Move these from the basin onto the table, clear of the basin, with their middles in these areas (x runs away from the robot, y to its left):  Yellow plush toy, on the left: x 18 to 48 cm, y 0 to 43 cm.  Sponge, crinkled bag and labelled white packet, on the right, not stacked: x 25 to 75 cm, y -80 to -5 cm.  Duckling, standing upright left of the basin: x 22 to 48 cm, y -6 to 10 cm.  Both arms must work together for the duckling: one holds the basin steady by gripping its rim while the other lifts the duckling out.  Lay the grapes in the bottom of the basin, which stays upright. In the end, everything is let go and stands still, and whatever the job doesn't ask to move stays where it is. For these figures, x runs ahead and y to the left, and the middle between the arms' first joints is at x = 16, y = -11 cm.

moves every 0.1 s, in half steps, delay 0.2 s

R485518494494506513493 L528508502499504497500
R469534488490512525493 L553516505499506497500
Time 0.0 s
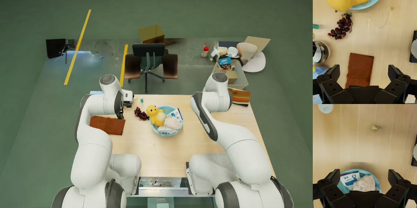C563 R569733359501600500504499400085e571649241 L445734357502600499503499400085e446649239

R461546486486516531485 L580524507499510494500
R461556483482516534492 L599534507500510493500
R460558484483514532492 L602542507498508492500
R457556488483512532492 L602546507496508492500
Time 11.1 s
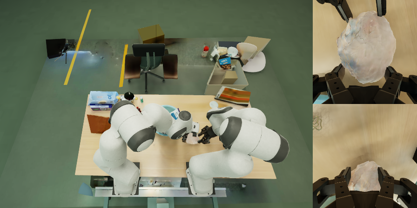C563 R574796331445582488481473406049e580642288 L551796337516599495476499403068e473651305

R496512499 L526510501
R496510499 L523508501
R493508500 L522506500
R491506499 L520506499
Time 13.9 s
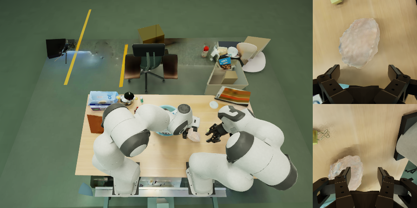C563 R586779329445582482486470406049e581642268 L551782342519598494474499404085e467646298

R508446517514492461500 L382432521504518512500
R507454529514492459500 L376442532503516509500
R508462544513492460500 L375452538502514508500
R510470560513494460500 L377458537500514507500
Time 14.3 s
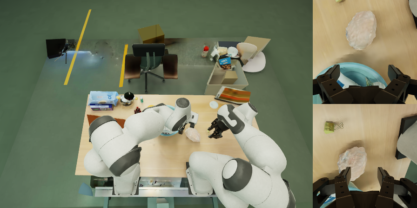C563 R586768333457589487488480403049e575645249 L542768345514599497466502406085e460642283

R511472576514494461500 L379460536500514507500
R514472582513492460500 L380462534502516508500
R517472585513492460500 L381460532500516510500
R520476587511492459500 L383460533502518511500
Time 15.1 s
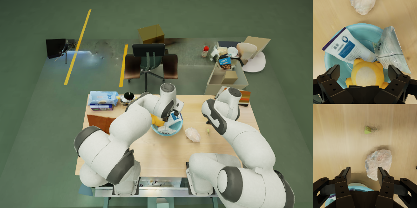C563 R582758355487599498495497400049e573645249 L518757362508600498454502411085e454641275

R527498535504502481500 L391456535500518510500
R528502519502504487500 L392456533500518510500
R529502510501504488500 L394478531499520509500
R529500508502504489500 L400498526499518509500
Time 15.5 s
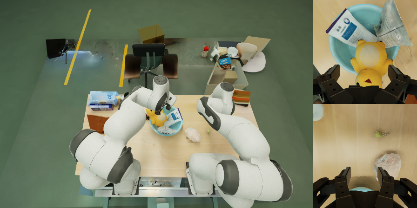C563 R582757362495600499498499400049e572643255 L506752371505600500447503415085e452641275

R529498508502504489500 L407512519497518508500
R525500505501504491500 L424518508497514508500
R520500502501504496500 L445532499495510507500
R513502502 L461540493495508504500
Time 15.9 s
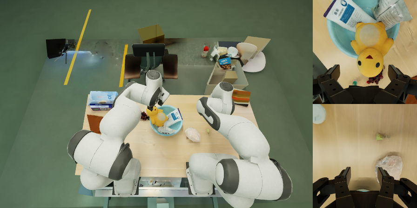C563 R583757363498600500497500400049e572643256 L495750378502600502442503419085e451641276

R509502501 L469544488496508502500
L470542487496506502500
L469538486496506502500
L467534485496506502500
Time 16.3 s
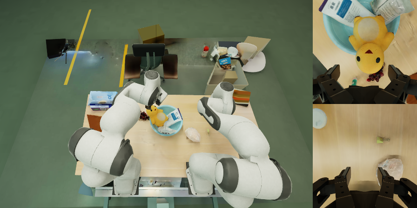C563 R586757363500600500496500400049e571643256 L493753380501600501440502420085e451641278

L467532485498504503500
L464530485498504503500
L465528483
L465522483
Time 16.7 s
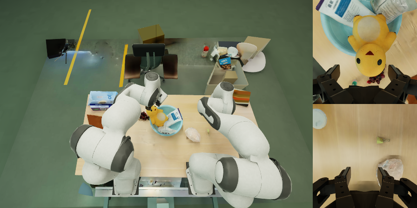C563 R586757363500600500496500400049e571643256 L493757380501600501440501420085e452641281

L468516483
L468512483
L468510483
L468510483
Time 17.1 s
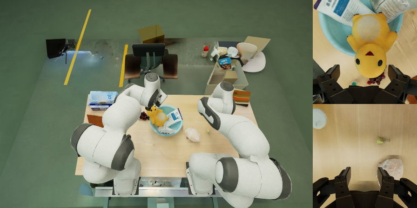C563 R586757363500600500496500400049e571643256 L492759380501600501440501420085e452641282

L468510483
L471508485
L479504488
L490498490
L497492493
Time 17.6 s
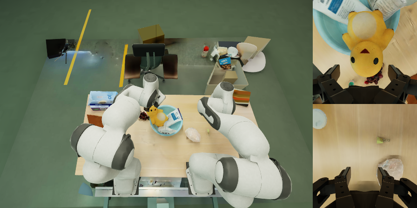C563 R586757363500600500496500400049e571643256 L489761379500600499439500421085e452641282

L502490494
L501490496
L499492497
L498496496
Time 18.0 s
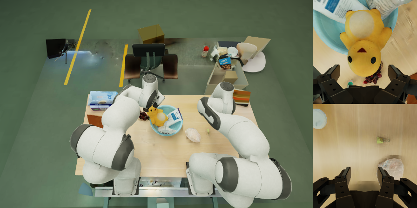C563 R586757363500600500496500400049e571643256 L489761379500600500438499421085e452641281

hold
hold
hold
hold
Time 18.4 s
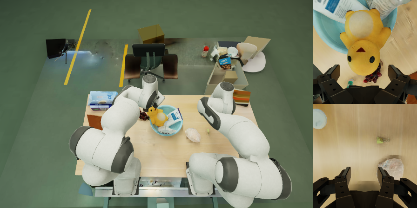C563 R586757363500600500495500400049e571643256 L488760378499600501438500421085e452641280

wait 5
L503522502
L503544502
L502558504
L504568508
L505570511
L507568512
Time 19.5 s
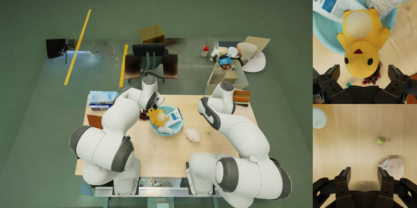C563 R586757363500600500496500400049e572643256 L488763377500600500438500421085e452641281

L505566513
L504564512
L505548511
L505534511
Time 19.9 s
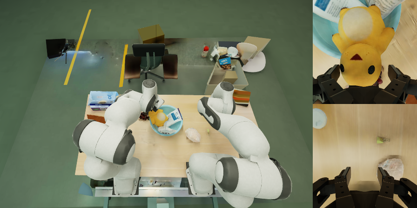C563 R586757363500600500496500400049e572643256 L488771377500600500438500422085e453641287

L504522508502498501460
L503516509502498501460
L503514509502498501460
L503514507501498503460
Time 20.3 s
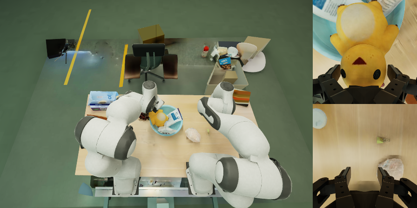C563 R586757363500600500496500400049e572643256 L488775377501600500437500422077e453642290

L503514507500498500460
L503514507500498500460
L500512507500498500460
L501510506
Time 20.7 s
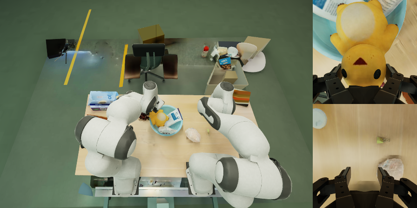C563 R586757363500600500496500400049e572643256 L488775378500600500438500422071e453642290

L499508504
L499508504
L499508504
L501508503
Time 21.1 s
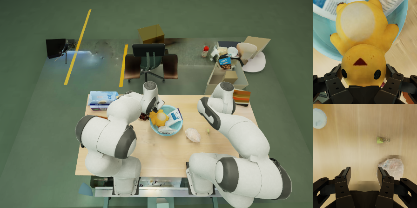C563 R586757363500600500496500400049e572643256 L488776378500600501438500421071e453642291

L501506503
L502506504
L503506502
L501484503
L499464504
L498430506
L494398505
L492368504
L490346500
L492346494
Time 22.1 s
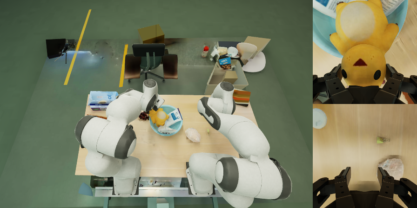C563 R586757363500600500496500400049e572643256 L488772380499600500439499421071e453642289

L496356488
L500394483499504494490
L505430479497506493490
L507456478496506492490
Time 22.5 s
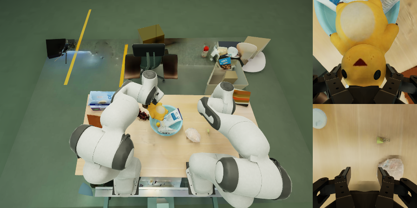C563 R586757363500600500496500400049e572643256 L486755383497600501441499420070e452641281

L507468478496506492490
L509468480497506491490
L509468480497506491490
L508468481498506492490
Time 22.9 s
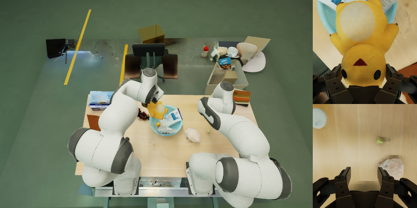C563 R586757363500600500496500400049e572643256 L485752382496600501441498420070e451641278

L507472486501506496490
L505480489
L506492492
L503502495
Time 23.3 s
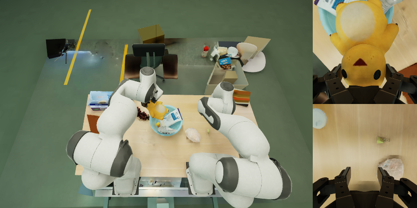C563 R586757363500600500496500400049e572643256 L486748381499600500439499421070e451641276

L499510497
L498512499
L497512501
L499508502
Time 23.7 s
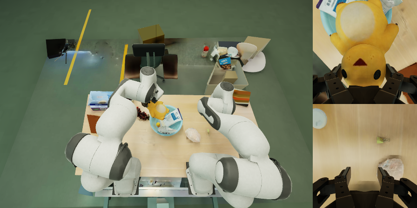C563 R586757363500600500496500400049e572643256 L487746380500600500438500422070e450641274

L501506506
L503504507
L503502507
L503502507
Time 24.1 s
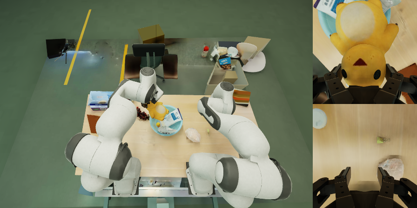C563 R586757363500600500496500400049e572643256 L486747379500600500438499421070e450641274

L501504506
L502504504
L501504503
L501504503
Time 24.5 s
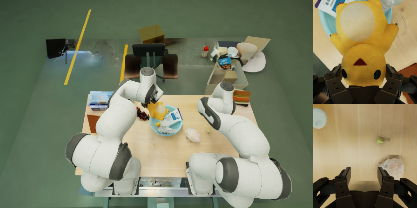C563 R586757363500600500496500400049e572643256 L486747380500600500438500421070e450641274

L477502484496496495490
L453502466494494491490
L453500466496494492490
L439494451497492491490
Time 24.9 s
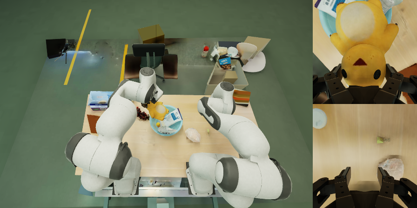C563 R586757363500600500496500400049e572643256 L486748379501600499439500421070e450641274

L433486439496490488490
L424480426497490486490
L436478434498492489490
L434480430496490488490
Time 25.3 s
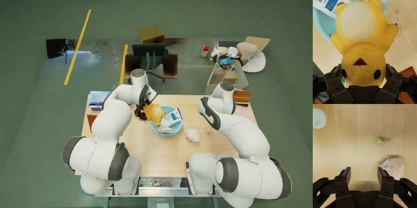C563 R586757363500600500496500400049e572643256 L478751376507600495442500419070e448641271

L434482426495490487490
L428486421493488485490
L439486434496490488490
R482498495 L440488432496490485490
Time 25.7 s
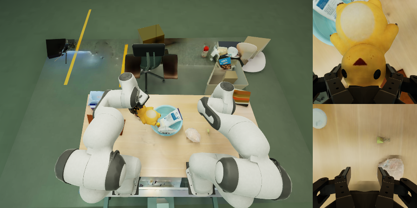C563 R586757363500600500496500400049e572643256 L468750368513599493446501416070e445642263

R466498489 L440488428494488484490
R451498486 L433490420492486480490
R457496485 L447488432494490484490
R445496482502502497508 L448490431495488482490
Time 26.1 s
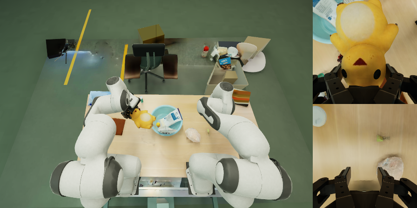C563 R583757363499600500497500400049e572643256 L458751361521597490451501413070e443643256

R433494478503504495508 L449492426495486479490
R419494476503504495508 L443496420491484477490
R434496479502504497500 L454494432495488479490
R431496477502504497505 L455496431495486479490
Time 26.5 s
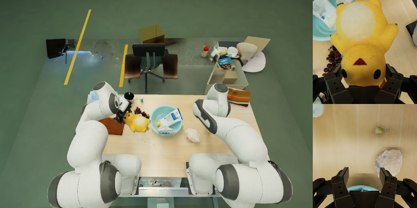C563 R575757361499600501498501400056e572644252 L449752352530595487456502410070e442645250

R428496475502504497505 L455500428493486478490
R417496472502504497505 L451502420490484476490
R411494471502504497507 L447514418490484476490
R410494472505504496506 L446524417489484478490
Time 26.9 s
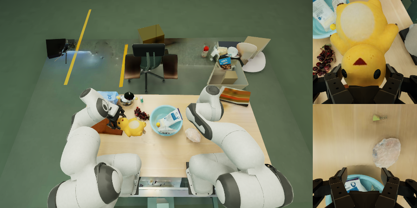C563 R564756358499600502498502400061e572646248 L441753344542590486464502407070e442646247

R413494472505506496506 L444534415489486480490
R437496479503506495500 L457528432490492486490
R437496479502504497506 L465544442490496490490
R433498478502504497506 L467562449489500495490
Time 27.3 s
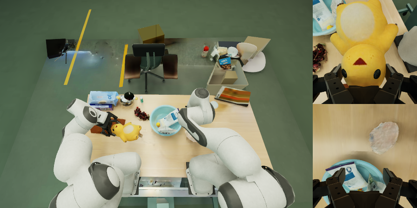C563 R550755354499600503498503400067e573647244 L434757334555583488474504404070e442646246

R420498475502504497506 L466580450488500497490
R436496480502504497500 L469570460490502500490
R433494481504504498506 L477578467490502500490
R428492485504506498506 L481584475492504502490
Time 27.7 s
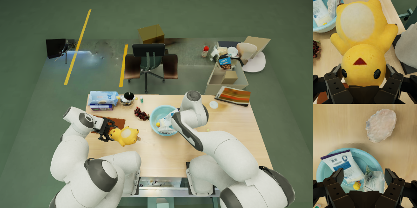C563 R540755351499600504498504400073e574648243 L430764329559580489477504403070e441645249

R418492485504506498506 L486594481493504503490
R432492490504504498500 L494578484493504500490
R426506491504504498506 L500574490494504498490
R426518491504504498506 L502568494494504498490
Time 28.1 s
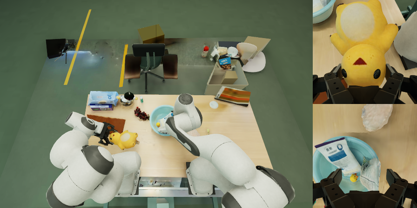C563 R530755347499600505498505400079e574648242 L427776326558581488477502403070e438643260

R425526492504504498506 L501564496
R430532496 L501556496
R445542499 L501546496
R458546505 L499536497
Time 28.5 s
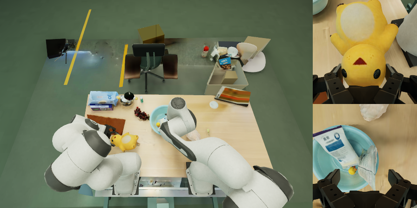C563 R521755344500600508498508400085e574648242 L427786326558581487477501403070e434641272

R467548506 L498526499
R471546507496504499500 L496518502
R475542505 L495514504
R476538503 L497512505
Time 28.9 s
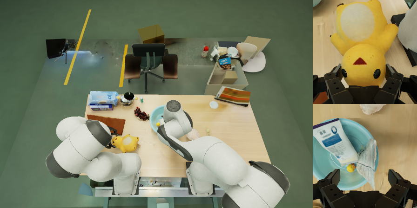C563 R517759344500600508498508400085e573647245 L428791325558581486476500403070e433642281

R476536503 L497512505
R476536503 L497514505
R479534502 L497512505
R482530502 L497510505
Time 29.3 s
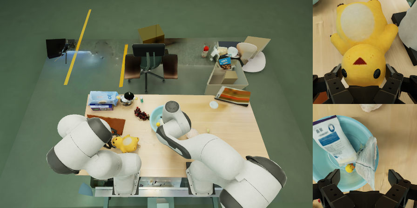C563 R516762344500600508498508400085e571645249 L428793325558581486476500403070e433642284

R483526503 L497506505
R485522504 L497506505
R485520504 L497504505
R485518504 L497504505
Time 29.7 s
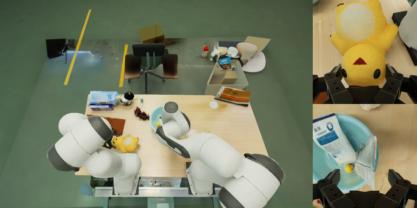C563 R515764344500600508498508400085e570645251 L428794325558580486476500403070e433642286

R485518504 L496504502
R488518504 L496502502
R491514503
R495506504
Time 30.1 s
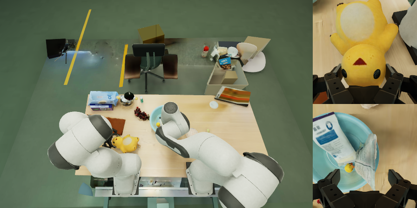C563 R514765344500600508497508400085e570644252 L428794325558580486476500403070e433642287

R497498505
R498492506 L503498499
R499492504 L504498498
R502494501 L504498498
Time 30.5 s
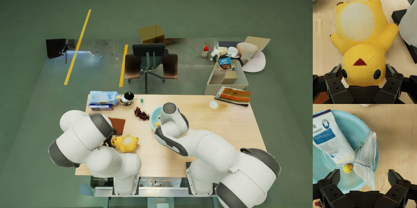C563 R514767344500600507496507400085e568643255 L427795325558580485475499403070e433642289

R501498498 L504498498
R502498497 L504498498
R504498498 L503498499
R504498498
R504498498
R503498499
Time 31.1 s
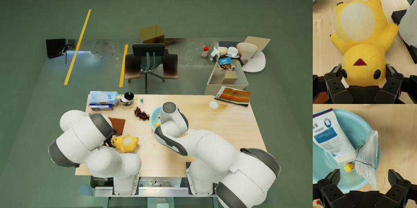C563 R513766344500600507496507400085e568643255 L427795325558580485475499403070e433642289

hold
hold
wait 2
R503522499 L503498499500500500515
R504548498 L503498499500500500515
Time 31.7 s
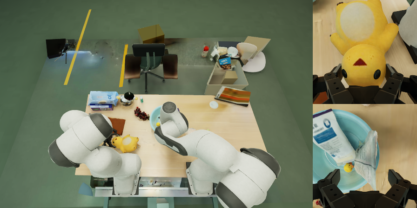C563 R513766344500600507496507400085e568643255 L427795325558580484475499403070e433642289

R504572498 L500498500500500500515
R505594496 L500498500500498500509
R504578498500500500483
R501556498500502500483
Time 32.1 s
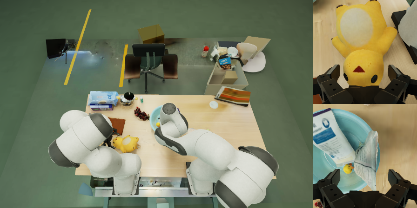C563 R514770344500600507497507400085e567643257 L427794325558580484475499403085e433642289

R498530503500502500466 L482474505
R498514506502502501480 L464450510
R498508506503500499483 L464450510
R495506507504500501480 L460432516502496504500
